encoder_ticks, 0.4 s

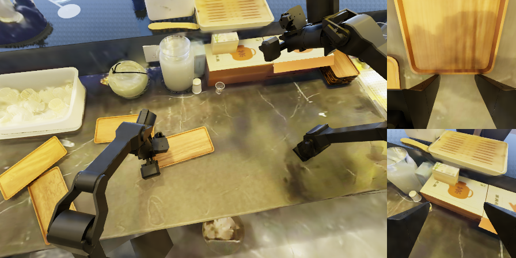R joints 1 69 73 -44 1 -1, 349 -395 283, 75 -1 -66, 1 -100 3, 86. L joints -41 120 85 -56 0 61, 290 148 15, 0 0 -100, -98 22 0, 56. Camera 23 105 732, 37 -21 -91, -51 -86 0
2063,2838,2875,1543,2063,2041,86,1579,3410,3013,1416,2049,2747,56

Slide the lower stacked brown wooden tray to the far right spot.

2063,2838,2875,1543,2063,2041,86,1542,3444,3069,1395,2050,2710,56
